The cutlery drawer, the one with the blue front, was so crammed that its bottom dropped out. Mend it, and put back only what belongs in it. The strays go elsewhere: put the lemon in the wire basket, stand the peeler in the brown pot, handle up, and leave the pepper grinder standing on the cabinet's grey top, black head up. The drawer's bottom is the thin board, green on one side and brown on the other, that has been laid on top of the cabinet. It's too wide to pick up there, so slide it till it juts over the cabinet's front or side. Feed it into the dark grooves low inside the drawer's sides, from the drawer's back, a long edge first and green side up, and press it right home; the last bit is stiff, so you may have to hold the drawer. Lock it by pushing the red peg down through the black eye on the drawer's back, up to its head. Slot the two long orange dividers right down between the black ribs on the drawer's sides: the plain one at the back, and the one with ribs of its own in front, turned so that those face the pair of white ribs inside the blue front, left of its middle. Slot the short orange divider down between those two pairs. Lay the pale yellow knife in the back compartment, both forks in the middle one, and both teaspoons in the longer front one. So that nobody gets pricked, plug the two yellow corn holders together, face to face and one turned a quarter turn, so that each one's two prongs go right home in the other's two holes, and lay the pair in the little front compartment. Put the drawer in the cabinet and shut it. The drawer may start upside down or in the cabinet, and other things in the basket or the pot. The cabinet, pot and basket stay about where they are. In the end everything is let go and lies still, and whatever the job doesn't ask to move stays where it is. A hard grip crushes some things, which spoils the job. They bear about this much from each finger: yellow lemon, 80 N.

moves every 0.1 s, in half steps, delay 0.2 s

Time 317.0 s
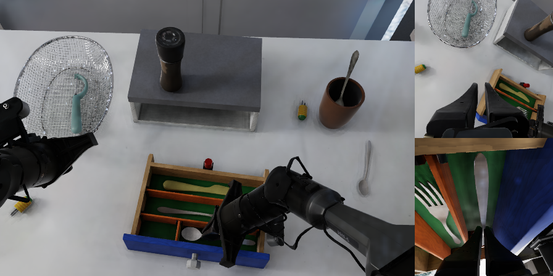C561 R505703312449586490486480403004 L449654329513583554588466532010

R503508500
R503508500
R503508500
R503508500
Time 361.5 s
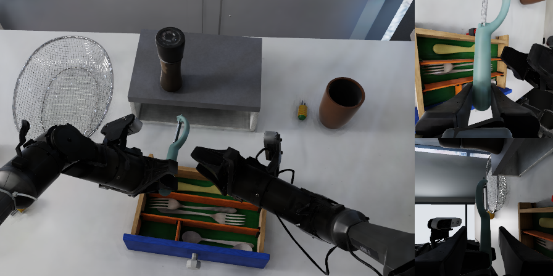C561 R499670335417517554517598495042 L489675326564576509577436493023

R493514475501488502500
R492514473500488503500
R494514477500490503500
R496514483500494503500
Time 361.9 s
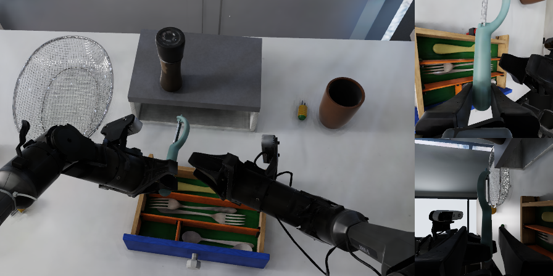C561 R498670332414515550515599497042 L489675325564576509577436493023

R497512487
R500512490
R498510491
R499510493
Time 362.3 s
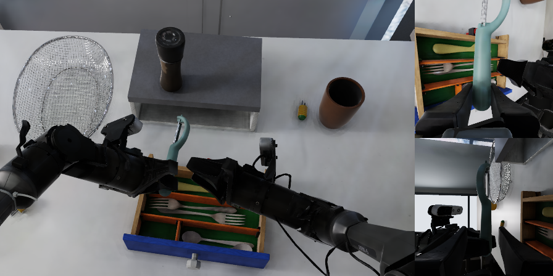C561 R498671330413514547515599497042 L489675325564576509577436493023

R499510493
R499510493
R499510493
R499510493
R499508493
R499504496
hold
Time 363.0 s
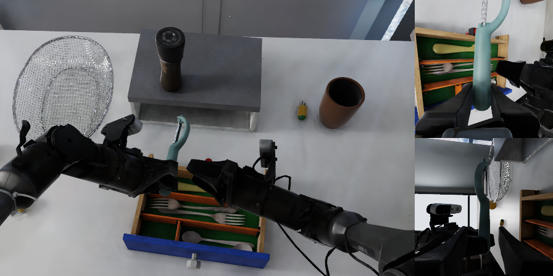C561 R498672330413514546515599497042 L489675325564576509577436493023

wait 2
R491502502
R484502505
R469502512498504501500
R455500518500506500500
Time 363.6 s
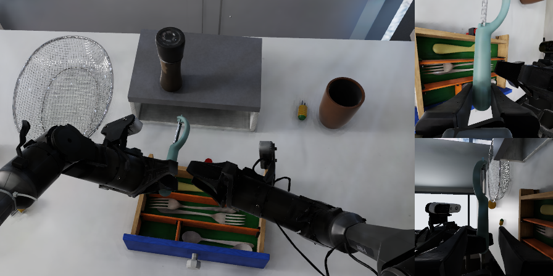C561 R497673329413514546515599497042 L489675325564576509577436493023

R453500525500506500500
R457502527
R464502526
R467502526
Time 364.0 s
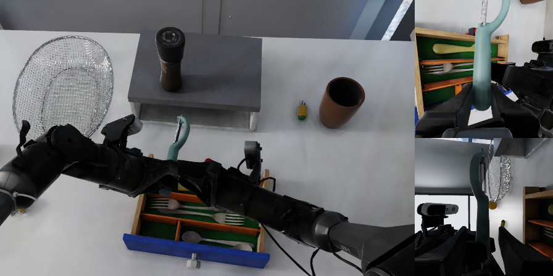C561 R490673331413514547514599496042 L489675325564576509577436493023

R473500521
R480498516
R489498512
R495496509
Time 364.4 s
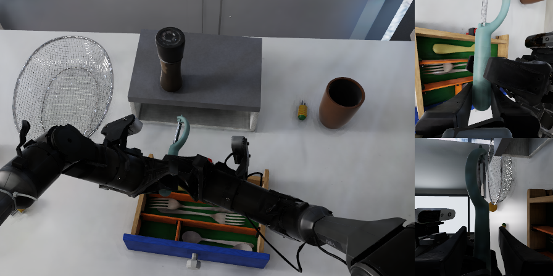C561 R486675333413514548514599496042 L489676325564576509577436493023

R496496508502502499460
R496496508502502499460
R498496507502502499473
R498496507502502499481
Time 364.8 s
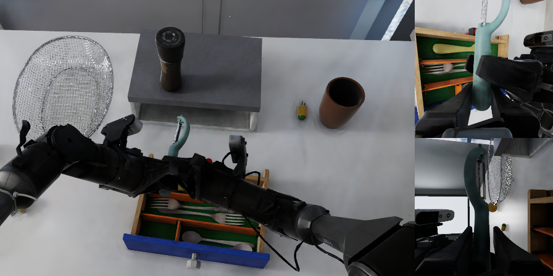C561 R485675334413514548514599496024 L489676325564576509577436493023

R498496507500502500481
R498496507500502500481
R498496507 L500500500500500500522
R498496507 L500500500500500500522
R498496507 L500500500500500500517
R495496504
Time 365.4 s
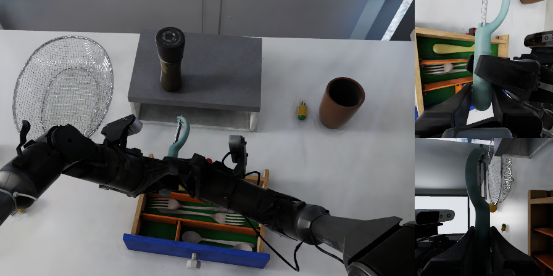C561 R485675334414514548514599496020 L489676325564576509577436493034

R496496501
R497496500
R497496500
R497496500 L493490501
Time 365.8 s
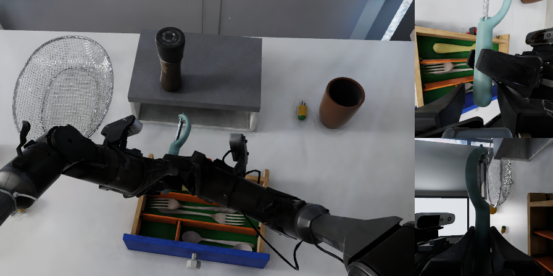C561 R485675335414515549515599496020 L489676325564576509577436493043

R497496500 L486480498
R497496500 L478470498
L472462497
L471464495
L473470496
L477476493
L481480495
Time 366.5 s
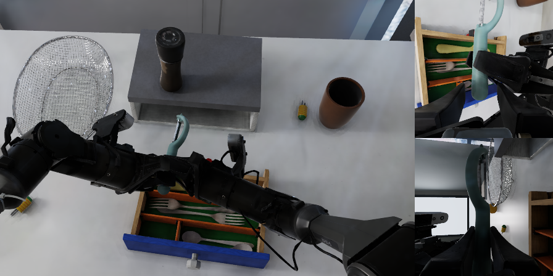C561 R484675335414515549515599496020 L486671325565575510576436493043

L482482494
L482482494
L481482495
L483484495
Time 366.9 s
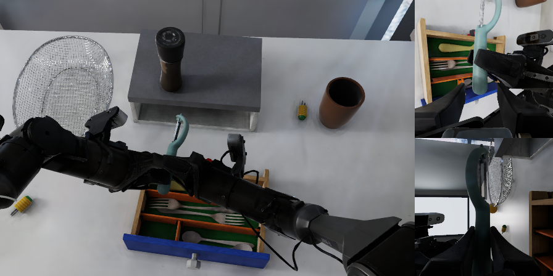C561 R484674335414515549514599496020 L484669325565575510576435493043

L486488496
L489492496
L492494496
L493494498
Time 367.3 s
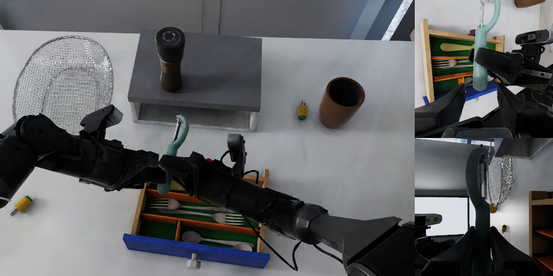C561 R484674335414515549514599496020 L483667325565575509576435493043

L493494498
L493494498
L492494496
L492494496
L493496498
L494496499
L494496499
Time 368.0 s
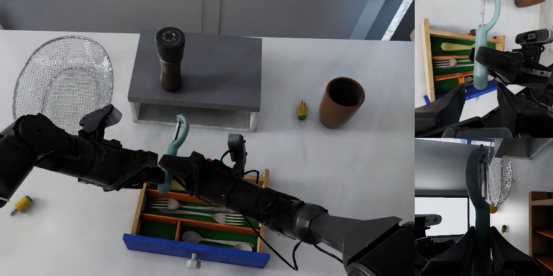C561 R485674335414515549514599496020 L482667324565576509576436493043

L494496499
L494498499
L496498498
L496498498
L496498498
L496498498
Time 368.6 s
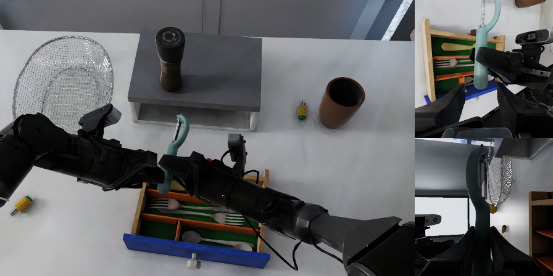C561 R485674335414515549514599496020 L482667325565576509576436493043

L496498498
L496498498
hold
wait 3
R508488514503504500490 L485504504501498504540
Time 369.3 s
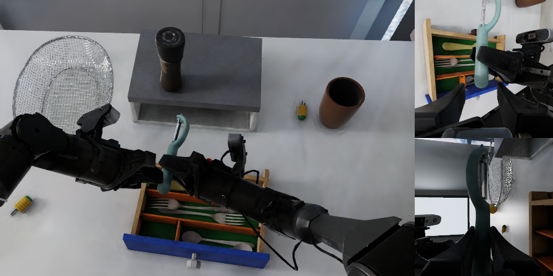C561 R485674335414515549514599496020 L481666324565576509576436493043

R514476527504510502490 L469508509501498507540
R526462546506518501490 L447512517502498512532
R535450559507524502490 L432516521503498513513
R541442567508526504490 L426520523503498516500
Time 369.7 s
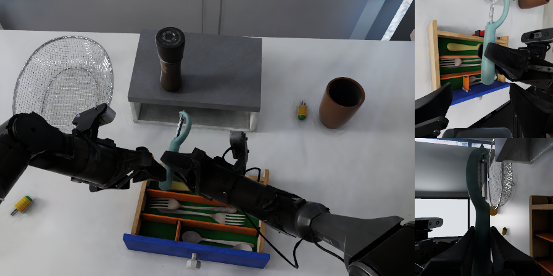C561 R486673337415514551514599496020 L478667325563577510578438494082

R530456547507520502490 L448518516502500512500
R532460546506520501490 L447520517502500512500
R537458550504522502490 L440522518500500513500
R546452561504526502490 L426526523501500514500
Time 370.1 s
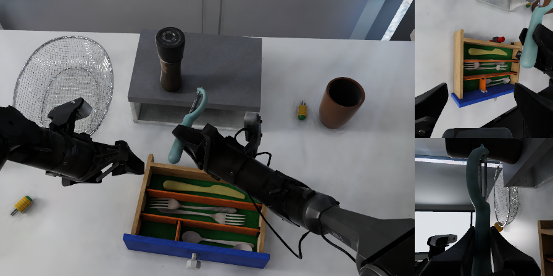C561 R491666347422511562512599497020 L468668328557581513582443495090

R538460547504522502490 L444522517500500513500
R541462544504522502490 L444522517500500513500
R546460548503522503490 L438522519501500514500
R555454556503526503490 L426524523503500516500
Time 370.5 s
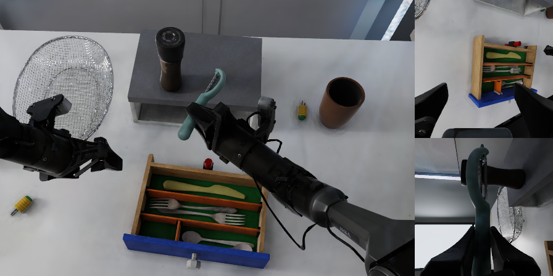C561 R497661355430510571510599496020 L457671332551585515586449495090

R543460545503520503490 L443522518502500512500
R545462541501522502490 L443522518502500512500
R551462544500524503490 L437522520500500513500
R561458551498526504490 L425524524501498514500
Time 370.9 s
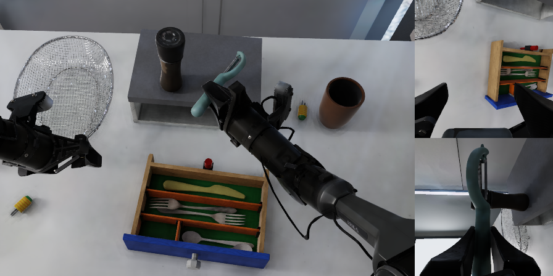C561 R504655363439508579508600495020 L447674334544588517590456496090

R547466539498520504490 L443520518502500512500
R550468537498520504490 L443522518502500512500
R556466537497522505490 L435522521501500514500
R566462544495526507490 L423524526503498516500
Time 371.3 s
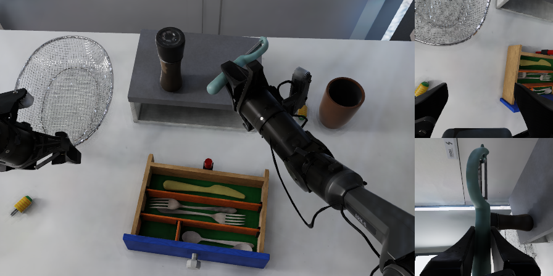C561 R512651371450509586505600493020 L437676337538591518592462497090

R552468533497520505490 L441520519502498512500
R555470533495520507490 L441520522503498513500
R560472534493522508490 L433522525504498515500
R571470541490526510490 L421524530504498517500
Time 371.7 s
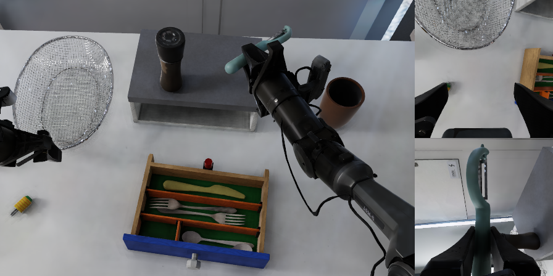C561 R521647378461510592500599489020 L427679340532593518595468498090

R554478529493518508490 L439520523503500513500
R554482526492518509490 L438520524503498513500
R560486526488518510490 L430522528504498515500
R569486532484522513490 L418524532505498516500
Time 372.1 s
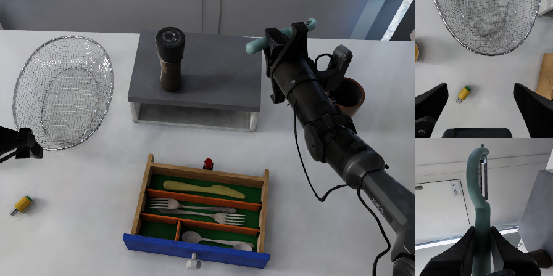C561 R531643384472512595492599485020 L416681343525595519597475499090

R573492531483522514490 L413526532505498519500
R569498529481520515490 L411526530505498519500
R565506527480518516490 L411524530505498519500
R564516526477516519490 L410524531505498519500
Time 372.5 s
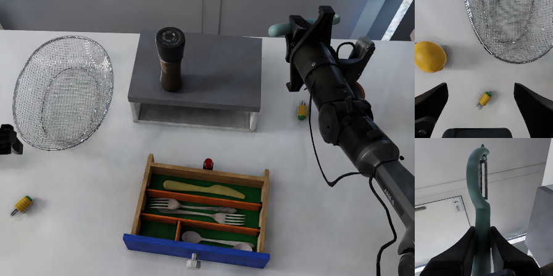C561 R542640389483518597482596479020 L404684346517596521598483501090

R562522522476514522490 L410524531505498519500
R552524520478512520490 L421522530504498517500
R552528517475510523490 L438518524504498515500
R554532516470508529490 L449516520504498512500
